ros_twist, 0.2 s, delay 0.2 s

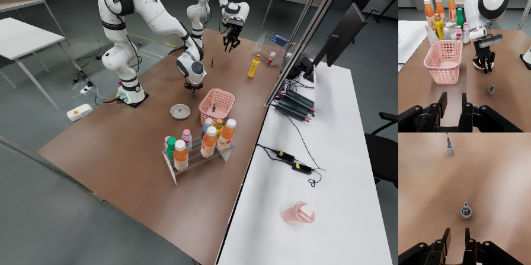R 401 -300 123, -31 44 -84, 83 55 -2, 27. L 530 -6 344, 5 -82 -57, -100 -7 0, 28. Camera 844 -1156 876, -22 55 -81, 88 46 7

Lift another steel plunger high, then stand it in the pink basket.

right_twist: {linear: {x: 0.001, y: 0.003, z: -0.001}, angular: {x: 0.01, y: -0.01, z: 0.00}}
right_gripper: {position: 0.027}
left_twist: {linear: {x: 0.000, y: 0.000, z: 0.000}, angular: {x: 0.00, y: 0.00, z: 0.00}}
left_gripper: {position: 0.028}
